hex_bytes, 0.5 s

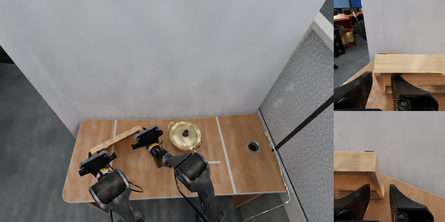R -119 907 493, -50 32 81, 85 0 52, 29. L -331 882 362, -50 26 82, 85 -1 52, 28. Camera 998, 1 82 57, 100 -1 0

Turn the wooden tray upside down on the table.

59880670A8CB4D57E1B285977FF7028734BF7DBB24
